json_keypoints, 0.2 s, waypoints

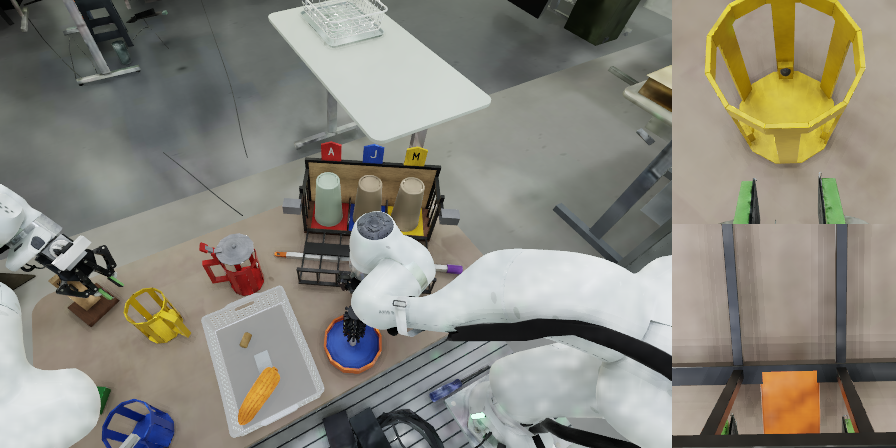R 379 -216 47, 8 -5 -100, -52 -85 0, 48. L 619 341 141, -48 -40 -78, -65 76 1, 31. Camera 21 49 943, 53 -27 -80, -45 -89 0
{"right": {"points": [369.5, -210.7, 166.2, 397.0, -187.1, 46.9, 361.5, -245.1, 46.6]}, "left": {"points": [675.8, 388.7, 234.6, 602.1, 360.4, 140.7, 635.3, 321.3, 140.4]}}

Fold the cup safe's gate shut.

{"right": {"points": [370.9, -211.7, 149.9, 398.6, -188.6, 30.5, 362.9, -246.8, 30.4]}, "left": {"points": [675.8, 388.7, 234.6, 602.2, 360.2, 140.7, 635.2, 321.4, 140.5]}}
